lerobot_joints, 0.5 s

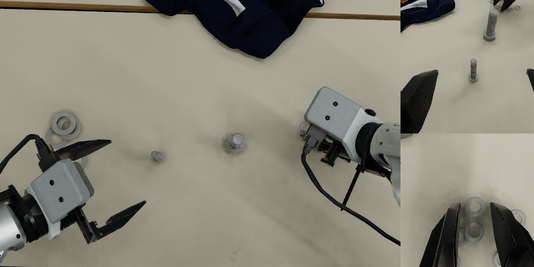R joints -48 -52 30 10 20 42 54, 333 -155 15, 30 50 -81, 85 -53 0, 25. L joints -19 55 6 -29 -35 44 -50, 268 113 106, 41 -77 -50, -88 -48 2, 82. Camera 241 10 683, 13 0 -99, -3 -100 0
{"right_j1.pos": -48.4, "right_j2.pos": -51.6, "right_j3.pos": 30.1, "right_j4.pos": 10.0, "right_j5.pos": 20.0, "right_j6.pos": 42.2, "right_j7.pos": 53.7, "right_grip.pos": 31, "left_j1.pos": -18.6, "left_j2.pos": 55.2, "left_j3.pos": 6.3, "left_j4.pos": -29.4, "left_j5.pos": -34.8, "left_j6.pos": 43.5, "left_j7.pos": -50.4, "left_grip.pos": 100}

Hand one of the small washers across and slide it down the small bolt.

{"right_j1.pos": -47.8, "right_j2.pos": -51.3, "right_j3.pos": 30.2, "right_j4.pos": 10.5, "right_j5.pos": 19.7, "right_j6.pos": 41.6, "right_j7.pos": 53.2, "right_grip.pos": 31, "left_j1.pos": -18.6, "left_j2.pos": 55.2, "left_j3.pos": 6.3, "left_j4.pos": -29.4, "left_j5.pos": -34.8, "left_j6.pos": 43.5, "left_j7.pos": -50.4, "left_grip.pos": 100}
